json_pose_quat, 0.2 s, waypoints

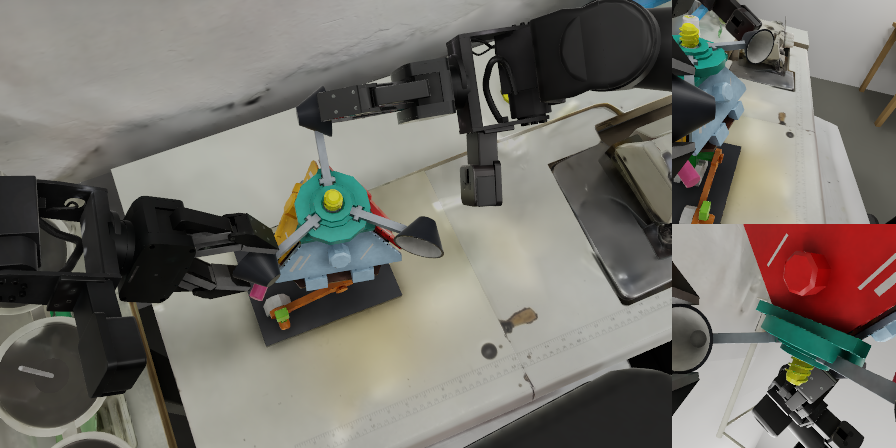R 442 -69 276, 20 98 3, -44 6 89, 51. L 335 56 243, -21 -76 -61, -20 64 -74, 51. Camera 148 47 799, 32 -14 -94, -39 -92 0
{"right": {"position": [0.442, -0.069, 0.276], "rotation": [0.233, -0.091, 0.690, 0.679], "gripper": 0.051}, "left": {"position": [0.335, 0.056, 0.243], "rotation": [0.140, 0.044, -0.896, 0.419], "gripper": 0.051}}

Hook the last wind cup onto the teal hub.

{"right": {"position": [0.442, -0.069, 0.273], "rotation": [0.221, -0.079, 0.691, 0.684], "gripper": 0.010}, "left": {"gripper": 0.011}}
